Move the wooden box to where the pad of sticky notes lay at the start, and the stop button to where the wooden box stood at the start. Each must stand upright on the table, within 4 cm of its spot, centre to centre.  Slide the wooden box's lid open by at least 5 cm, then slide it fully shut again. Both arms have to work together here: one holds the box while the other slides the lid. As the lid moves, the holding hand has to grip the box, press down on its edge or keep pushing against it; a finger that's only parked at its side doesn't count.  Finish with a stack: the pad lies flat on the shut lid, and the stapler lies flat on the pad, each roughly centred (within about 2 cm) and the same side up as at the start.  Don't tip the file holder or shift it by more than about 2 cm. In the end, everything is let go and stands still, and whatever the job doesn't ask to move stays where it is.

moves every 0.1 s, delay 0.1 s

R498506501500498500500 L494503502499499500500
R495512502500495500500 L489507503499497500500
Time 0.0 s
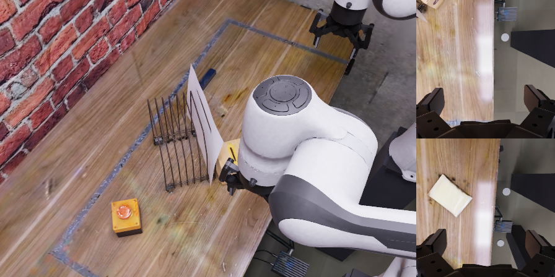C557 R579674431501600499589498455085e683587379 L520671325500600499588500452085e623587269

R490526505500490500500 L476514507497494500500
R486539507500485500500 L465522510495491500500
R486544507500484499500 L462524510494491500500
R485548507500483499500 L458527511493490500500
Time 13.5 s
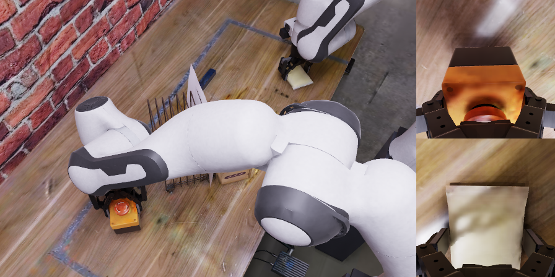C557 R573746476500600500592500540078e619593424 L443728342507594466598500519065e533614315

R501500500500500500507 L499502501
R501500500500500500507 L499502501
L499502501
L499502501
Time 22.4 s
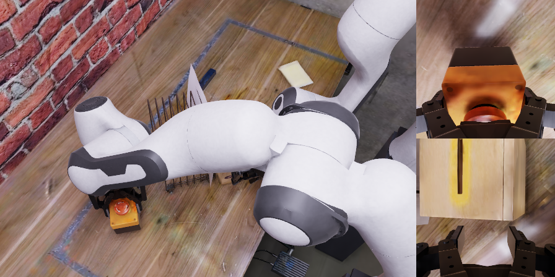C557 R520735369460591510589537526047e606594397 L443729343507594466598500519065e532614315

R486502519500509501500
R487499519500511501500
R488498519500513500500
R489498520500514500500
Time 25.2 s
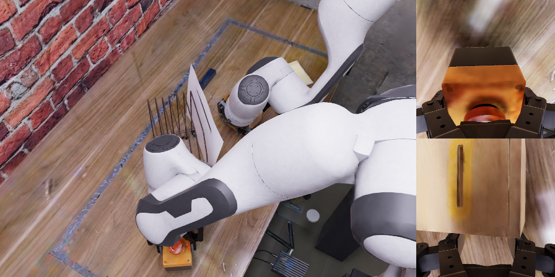C557 R517736420496593535564530429047e603597406 L484729319501594465600499500065e558589301

R519498525495518495500 L544491510501523501490
R522497526494520495500 L543491514501525501490
R519497519495516496500 L533492512501521501490
R523496520494518496500 L534492516500522502490
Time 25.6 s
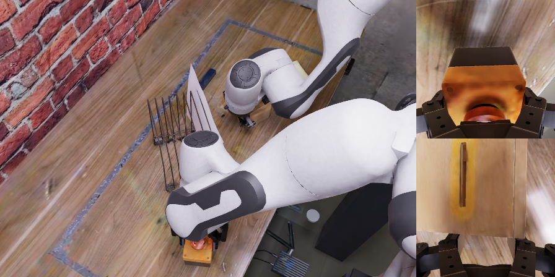C557 R522737428505595532550525417047e604597409 L495729322495594466598498481065e566585300

R527496521494520496500 L534492520500524502490
R523495516495516497500 L526493516500520501490
R526493517495517498500 L526493518501520501490
R528492514494518498500 L522493517501519501490
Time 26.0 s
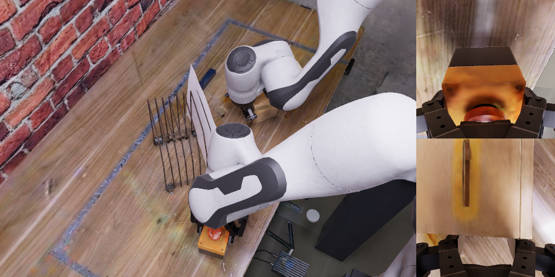C557 R527738434512596526536520409047e605597412 L504728328489594467593499465065e571584299

R528492512494517498500 L519494515501518501490
R529491510495516499500 L514494511500515501490
R528490507496514499500 L510494507500512501490
R527490503496512499500 L505494504500509502490
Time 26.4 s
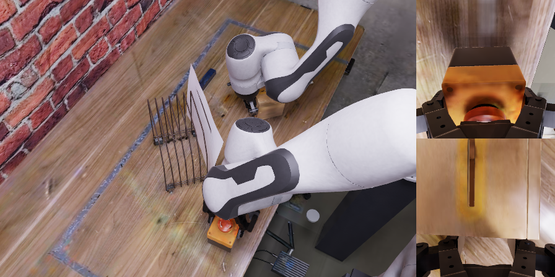C557 R531738439516596520523516404047e606597413 L508728332486594469590499455065e574583299

R525490501496510499500 L503495503500508502490
R523490500496509499500 L503495503500507501490
R521490500497508499500 L502495503500507501490
R520490499497507500500 L501495503500506501490
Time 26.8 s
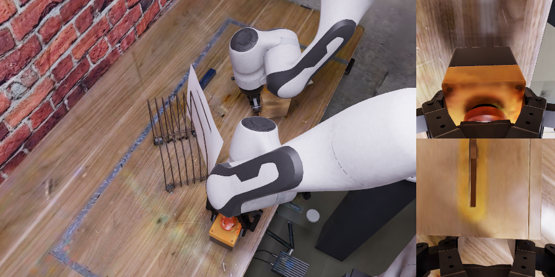C557 R535738440519597517515514402047e608596414 L509728332485594469588499453065e575583298

R520490499497507500500 L501495502500506501490
R520490499497507500500 L500495502500505501490
R517490498497505500500 L500495501500505501490
R514490497498504500500 L500495501501505501490
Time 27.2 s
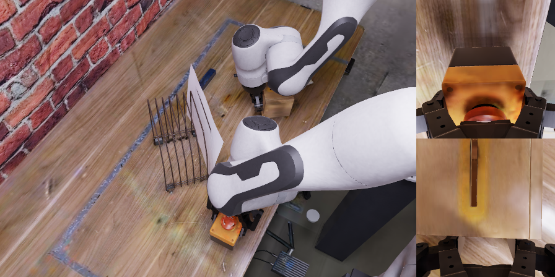C557 R538738441520597515509513401047e608596415 L510728332485594469588499452065e575583298

R512490496498502500500 L500495501501505501490
R511490495 L500495501500505501490
R511490495 L500495501500504501490
R511490495 L499496501500504501490
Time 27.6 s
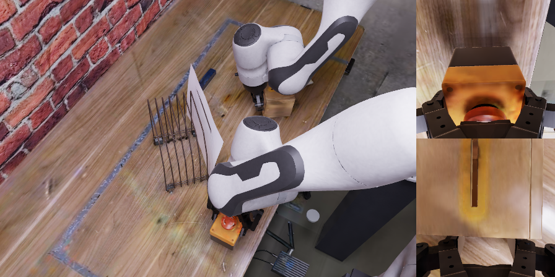C557 R538738441520597514509513401047e609595415 L510728332485594469588499452065e575582298

R511490495 L499496501500504501490
R510491496 L499496501500504501490
R507493498 L499496501500504501490
R504496498 L499496501500504501490
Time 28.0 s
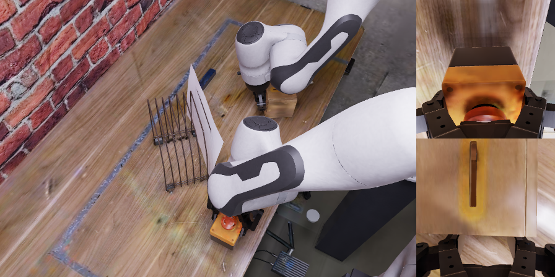C557 R540736440520597513506512401047e611594414 L510728333485594469588499452065e575582298

R501499499 L499496501500504501490
L500496500500503501490
R498502499 L500498499
R497502499 L500499498
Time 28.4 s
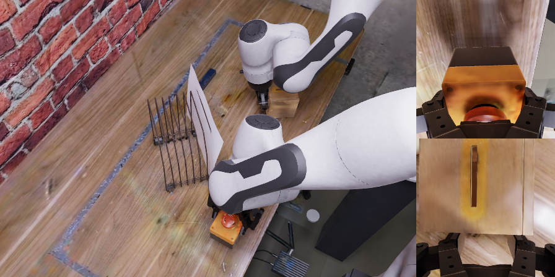C557 R541735440520597513506512401047e612593413 L510727333483594470586499449065e576582298

R497502500 L499499498
R498502500 L499500498
R498502500 L499500498
R497502500 L499500498
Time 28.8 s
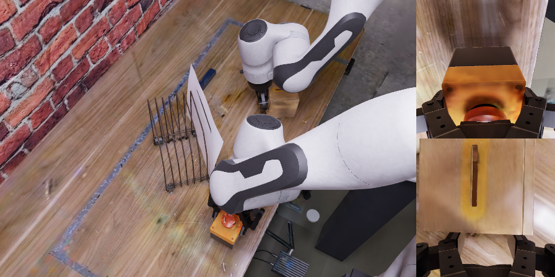C557 R541735440520597513507512401047e612593413 L510727333483594470586499449065e576582298

R497502500
R497502500 L499500499
R498502500 L499499499
R498502500
R498502500
R498502500
R498502500
R498502500
R491498500
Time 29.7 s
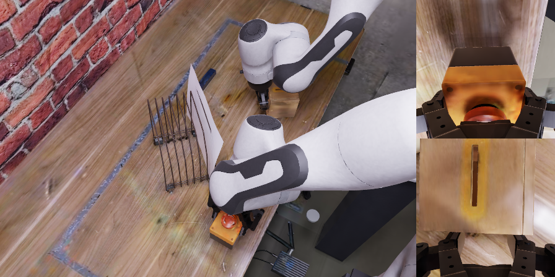C557 R541735440520597513508511401047e612593413 L510727333483594470586500449065e576582297

R485494499
R484483500498493502500
R485473500496487504500
R491464502495481505500 L503501504500503500490
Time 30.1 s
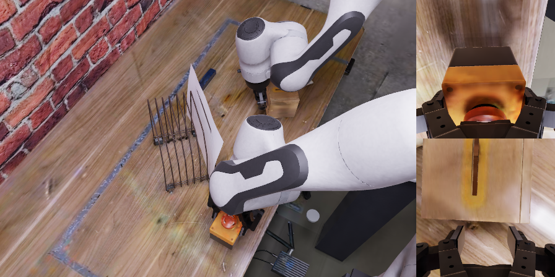C557 R537731439517598511515508402047e615591412 L510727333482594470586500448065e577582298

R497456503495478507500 L507501508500505500490
R502454503495477507500 L516501519500512500490
R507455502494476508500 L524500528500518500490
R509469500497483506500 L520499524500514500490
